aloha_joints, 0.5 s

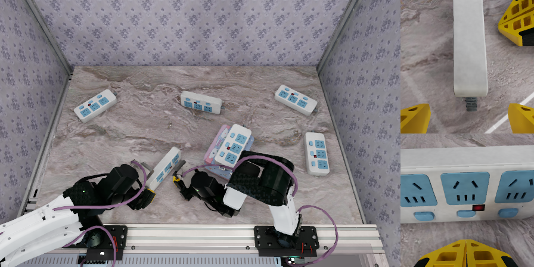R joints 65 112 26 61 11 5, 201 52 18, 55 72 -43, 80 -60 1, 0. L joints -52 38 20 -36 -9 -11, 147 161 71, 48 -35 -80, -61 -79 -1, 68. Camera -172 -30 932, 52 0 -85, 0 -100 0
[-0.900, 0.666, 0.351, -0.626, -0.157, -0.192, 0.73, 1.139, 1.958, 0.449, 1.068, 0.192, 0.085, 0.00]

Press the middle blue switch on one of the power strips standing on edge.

[-0.884, 0.789, 0.310, -0.403, -0.158, -0.193, 0.72, 1.130, 1.985, 0.476, 1.075, 0.183, 0.081, 0.00]
